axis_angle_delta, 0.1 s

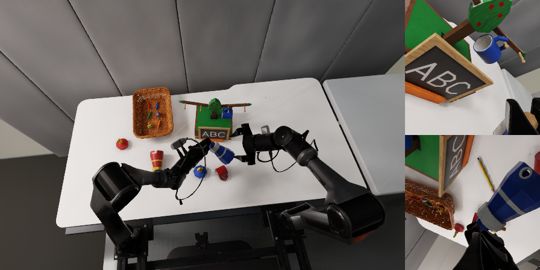R 262 -120 219, 29 55 -78, -92 -6 -39, 70. L 313 -19 178, 75 -61 -24, -16 -53 83, 14. Camera -80 21 982, 47 -3 -88, -9 -100 -1

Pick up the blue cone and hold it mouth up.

right position: 1.7 3.3 -0.3; rotation: 0.52 0.64 -0.57 24.8; gripper: 6.9
left position: 0.8 1.5 1.9; rotation: -0.75 0.14 0.64 9.6; gripper: 0.0
